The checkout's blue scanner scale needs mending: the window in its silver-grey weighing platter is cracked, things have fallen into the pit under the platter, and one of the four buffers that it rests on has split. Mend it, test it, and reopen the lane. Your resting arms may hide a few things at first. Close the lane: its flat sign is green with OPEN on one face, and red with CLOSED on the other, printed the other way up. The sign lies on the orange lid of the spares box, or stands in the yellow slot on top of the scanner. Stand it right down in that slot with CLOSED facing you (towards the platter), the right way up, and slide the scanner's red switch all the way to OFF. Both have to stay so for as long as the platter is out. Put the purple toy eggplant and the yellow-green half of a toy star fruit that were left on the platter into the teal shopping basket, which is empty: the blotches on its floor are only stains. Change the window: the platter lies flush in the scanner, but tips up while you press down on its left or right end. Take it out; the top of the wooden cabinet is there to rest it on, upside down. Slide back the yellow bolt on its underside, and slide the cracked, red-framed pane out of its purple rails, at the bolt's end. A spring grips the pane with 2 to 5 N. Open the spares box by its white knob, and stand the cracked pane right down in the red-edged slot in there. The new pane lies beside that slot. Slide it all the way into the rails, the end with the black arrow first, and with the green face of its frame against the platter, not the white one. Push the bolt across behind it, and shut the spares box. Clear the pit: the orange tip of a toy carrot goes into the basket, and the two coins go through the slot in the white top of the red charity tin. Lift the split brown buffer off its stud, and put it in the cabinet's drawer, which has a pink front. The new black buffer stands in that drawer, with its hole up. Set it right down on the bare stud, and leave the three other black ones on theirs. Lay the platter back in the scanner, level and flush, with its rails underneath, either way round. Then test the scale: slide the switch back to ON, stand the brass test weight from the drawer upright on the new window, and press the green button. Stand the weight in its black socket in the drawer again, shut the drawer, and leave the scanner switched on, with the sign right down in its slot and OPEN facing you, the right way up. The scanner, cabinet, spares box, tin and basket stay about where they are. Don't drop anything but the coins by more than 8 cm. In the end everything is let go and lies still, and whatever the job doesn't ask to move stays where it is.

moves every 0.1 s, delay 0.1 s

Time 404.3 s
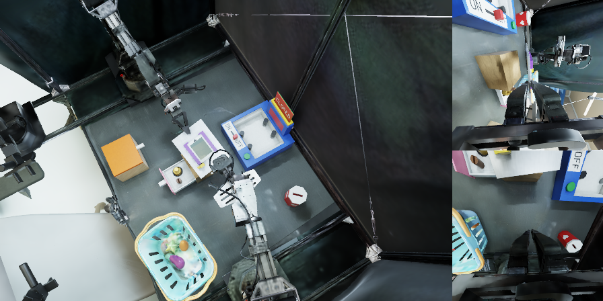C573 R507759294492599514584499554000 L468754344559533427516406470004

R527500514507502506500 L507472497506498506497
R525500514507503506500 L506472497505498506497
R526500515507503506500 L507471497506498507497
R526500515507503507500 L508469497507498508497
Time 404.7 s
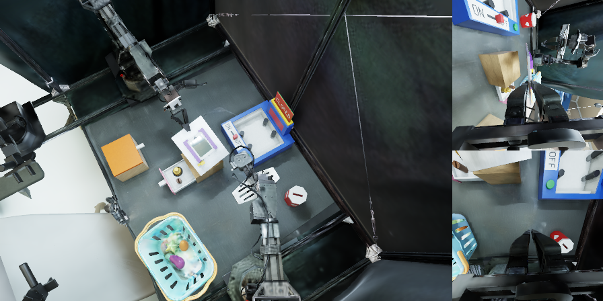C573 R520759298489597523586498551000 L468748344557546432525411461004

R521500513506502506500 L507471498507498507497
R515502511504502505500 L507470498508498509497
R508503510503501505500 L508467498509497511497
R501503507501500504500 L508471498508497510497
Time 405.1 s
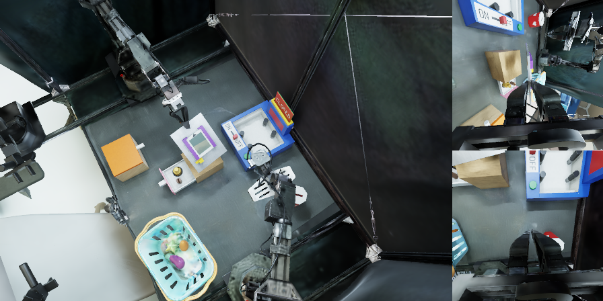C573 R529759301486595529588498548000 L468741344550561439536421450004

R496503505500500503500 L508477499505498507497
R491502504 L508483498507506496497
R491501504 L508487498510514487497
R491500505 L508490497517526476497
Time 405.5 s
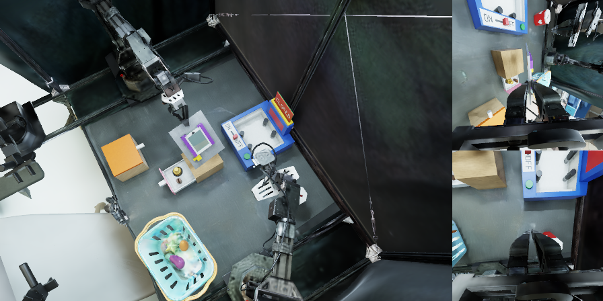C573 R531759302485594530588499547000 L468738344546568443534427440004

R490500505 L507490497522535469497
R492499504 L507490496525539466497
R494499503 L505489495525540466497
R497498502 L504489493525541465497
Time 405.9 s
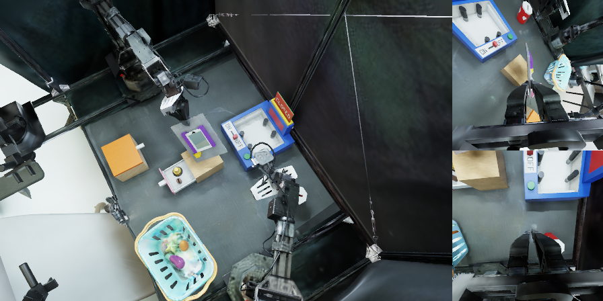C573 R529759302483594529588501548000 L468738345547568444468453417004

R499499502 L504489493525541465497
L504490494525540465497
L504489494524540465497
L504490494524540466497
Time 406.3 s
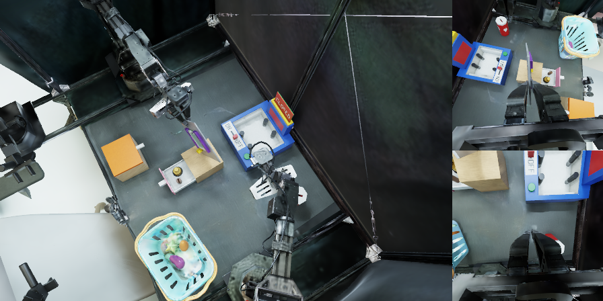C573 R529759303483594529588501548000 L468739345546568443419506442004

L503491494525540466497
L503492495525540466497
L502493496525540467497
L502493496524540467497
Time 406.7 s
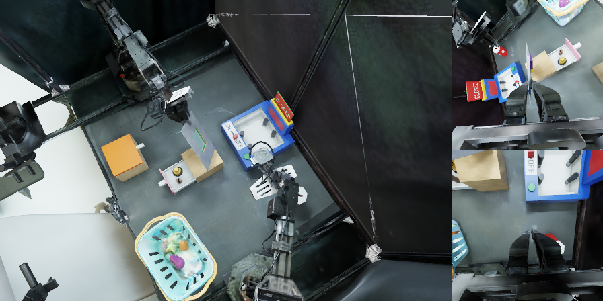C573 R528759303483594530588501548000 L468739345546568443414551492004

L501493496524539467497
L501493496519532473497
L501493497515525478497
L505494499507514486497
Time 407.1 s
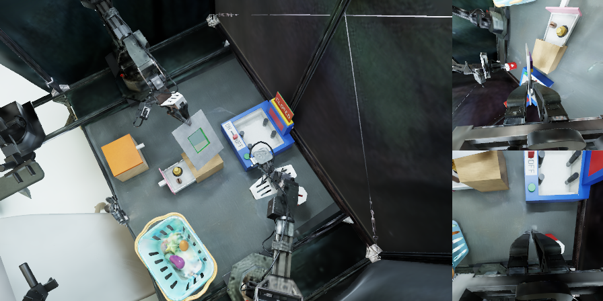C573 R528759303483594529588501548000 L469739346545569443454573551004

L509497500501506491497
L520501505497500489497
L530504511496497486497
L538507516493495485497
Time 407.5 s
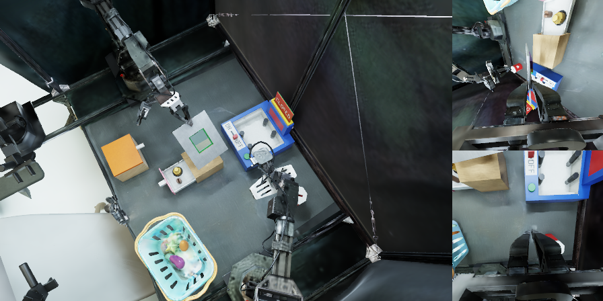C573 R528759303483594529588501548000 L473741347551563442469577556004

L540508518491493487497
L535507515491493490497
L535508515491494492497
L536509514489494493497
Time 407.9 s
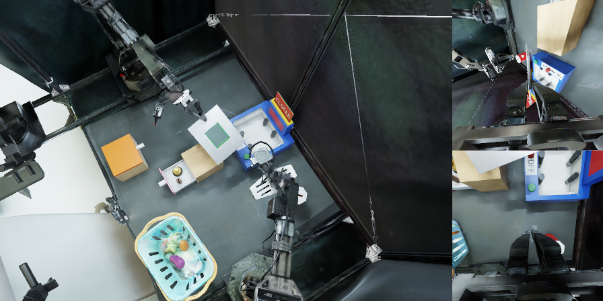C573 R528759303483594529588501548000 L483744352562552441477584550004

L536509515489494494497
L537508517489496494497
L538509517490498494497
L534507516491499494497
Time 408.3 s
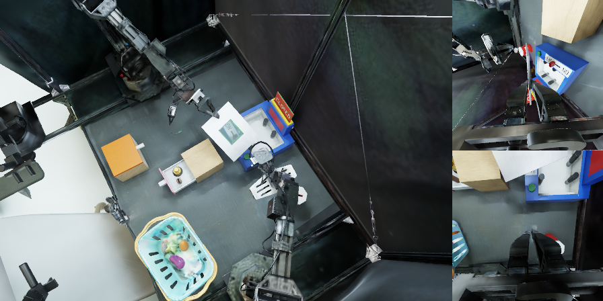C573 R528759303483594529588501548000 L497749357568540438484590540004

L535508516490502496497
L536510516489505498497
L530504514491503499497
L532501514490506500497
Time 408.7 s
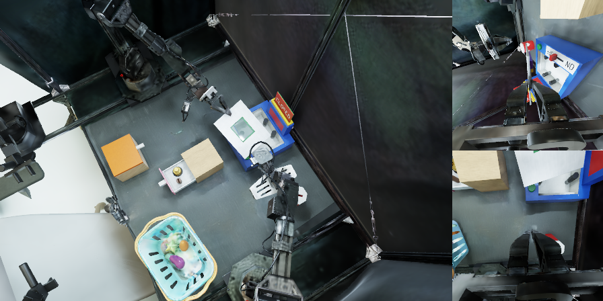C573 R528759303483594529588501548000 L506755363566533433488593534004

L535501513488511501497
L538504518488513502497
L538504520489513502497
L529509515492510501497
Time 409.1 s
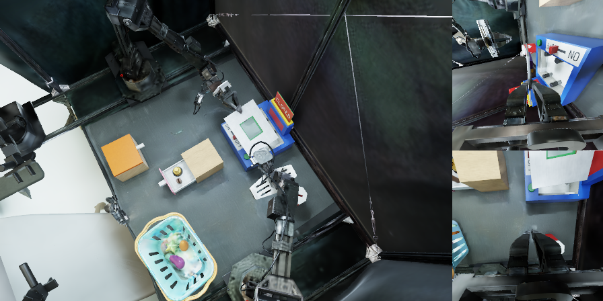C573 R528759303483594529588501548000 L516759366553528420489596526004

L522511511494507499497
L515505508495502498497
L513503506496500497497
L513503507496498496497
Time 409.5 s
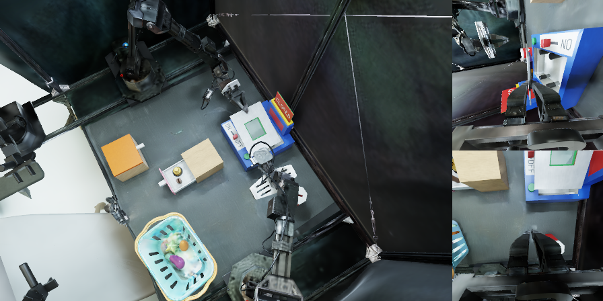C573 R528759303483594529588501548000 L519765367546526415492597525004

L514503508496498496497
L513499508496497497497
L513498509497497498497
L512498507497497497497
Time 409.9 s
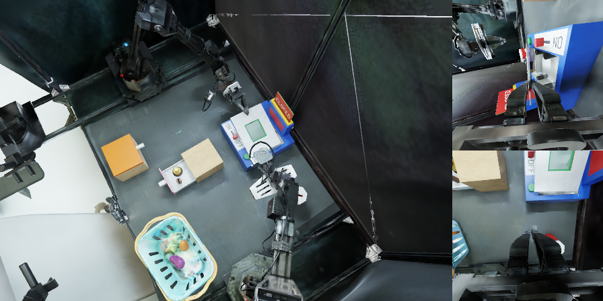C573 R528759303483594529588501548000 L520770368545524414494597524004

L512498507497497497497
L512498507497497497497
L511498508498497498497
L510497507498497498497
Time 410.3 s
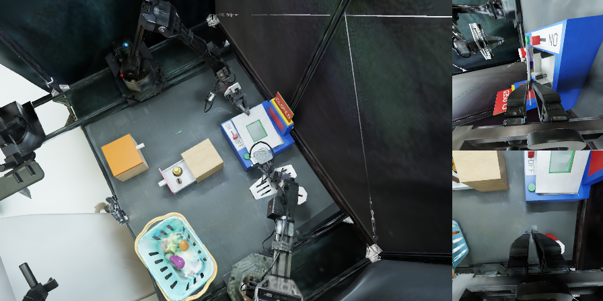C573 R528759303483594529588501548000 L521772368546523414496597525004

L510495506498497498497
L510495507498497498497
L510495506498497499497
L510494507498497499497
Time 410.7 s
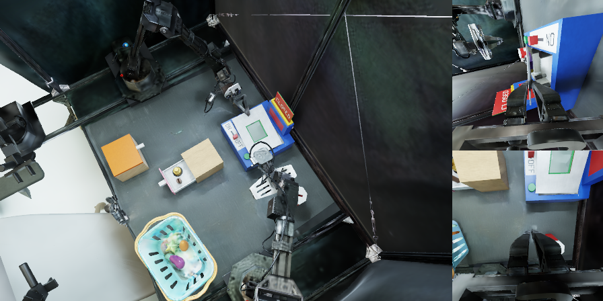C573 R528759303483594529588501548000 L521772368546523414498597524004

L509494507498497499497
L509494507498497499497
L509494507498497499497
L508494506498497499497
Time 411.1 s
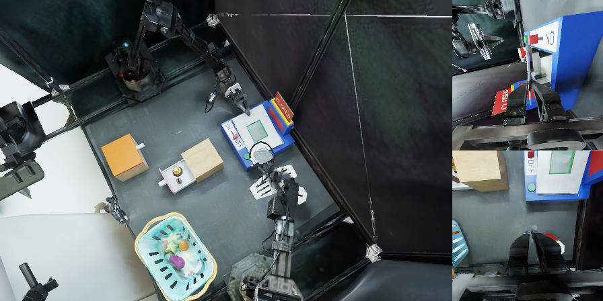C573 R528759303483594529588501548000 L522772369547522414498597524004

L505494504
L502497501
L501497499
L500498499
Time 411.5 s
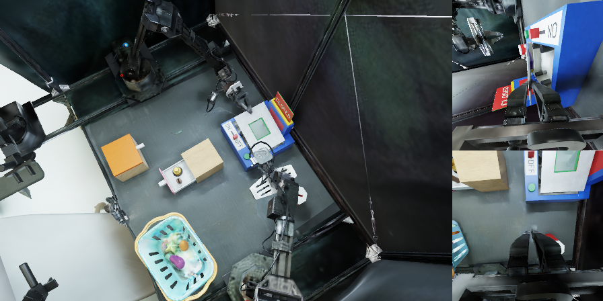C573 R528759303483594529588501548000 L524771370548521415498597523004

L500498499
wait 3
L500499499
L499501499
L499503500
L499506500
L499509500
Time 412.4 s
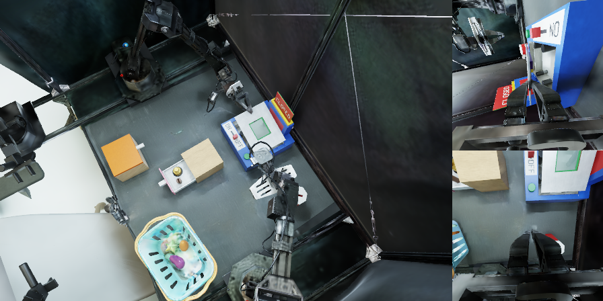C573 R528759303483594529588501548000 L524771370549520415499597522004

L498510499
L498509500
L497508499
L495507498
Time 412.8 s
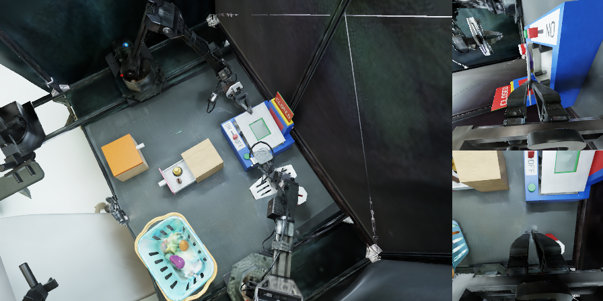C573 R528759303483594529588501548000 L524773370549520415499597522004

L495506497
L494507497
L493507496
L493507495
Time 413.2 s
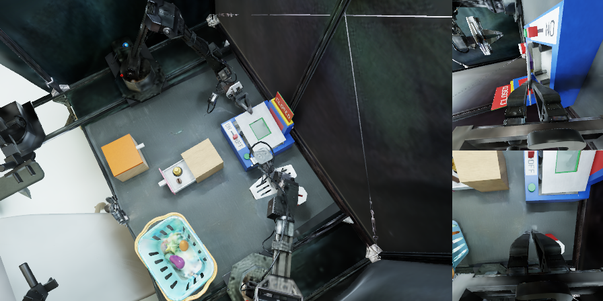C573 R528759303483594529588501548000 L524773370550520416499598522004

L493507495
L494506496
L494506496
L495507497500501503497
